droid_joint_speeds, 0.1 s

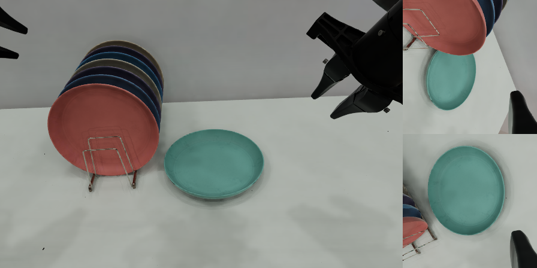R joints 24 83 -46 -1 23 65, 319 -147 233, 49 24 -84, -49 -72 -49, 24. L joints -9 61 -39 -34 21 -40, 314 211 326, 73 -32 -60, 48 -37 79, 23. Camera 6 -1 422, 80 3 -60, 1 -100 -4

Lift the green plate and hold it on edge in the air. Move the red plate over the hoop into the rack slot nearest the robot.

[0.11, 0.49, -0.11, -0.01, -0.28, 0.41, 0.77, -0.07, 0.42, -0.07, -0.20, -0.39, -0.31, 0.78]
